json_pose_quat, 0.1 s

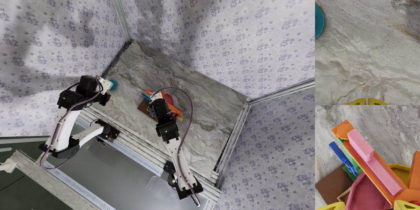R 313 49 266, 48 52 -71, 73 -69 -1, 34. L 206 320 253, 39 0 -92, 2 -100 1, 0. Camera 168 -44 942, 20 11 -97, 50 -87 0
{"right": {"position": [0.313, 0.049, 0.266], "rotation": [0.154, -0.849, -0.364, -0.349], "gripper": 0.034}, "left": {"position": [0.206, 0.320, 0.253], "rotation": [0.002, 0.980, 0.012, 0.199], "gripper": 0.000}}

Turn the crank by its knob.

{"right": {"gripper": 0.029}}
